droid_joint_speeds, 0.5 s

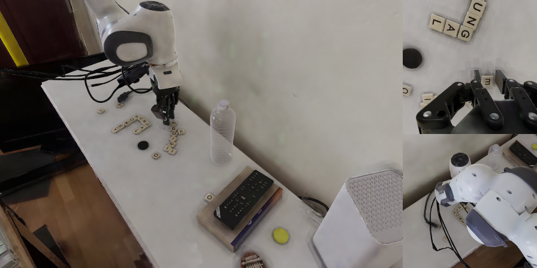R joints 7 47 -11 -115 26 160 45, 555 -68 23, -2 0 -100, 94 35 -2, 30. Camera 177 -588 575, 51 50 -70, 69 -73 -3

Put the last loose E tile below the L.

[0.00, 0.02, 0.01, 0.01, 0.01, 0.01, -0.01, 0.67]
